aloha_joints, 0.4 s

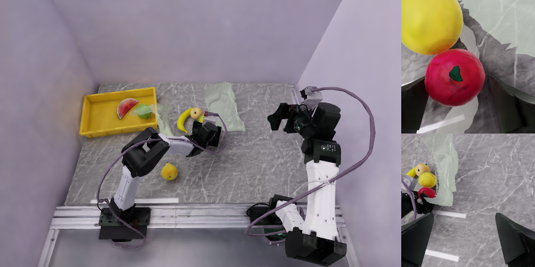R joints -14 52 63 -36 -26 0, 287 -296 314, 90 23 -37, 18 -97 -17, 84. L joints -49 121 68 14 -27 -19, 387 -37 20, 80 -23 -56, -28 -96 0, 80. Camera -177 8 952, 52 -1 -85, -1 -100 1
[-0.859, 2.112, 1.194, 0.248, -0.467, -0.337, 0.93, -0.242, 0.904, 1.106, -0.623, -0.449, -0.001, 0.97]

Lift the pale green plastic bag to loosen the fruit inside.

[-0.857, 2.116, 1.191, 0.246, -0.455, -0.335, 0.72, -0.242, 0.904, 1.106, -0.623, -0.449, -0.001, 0.98]
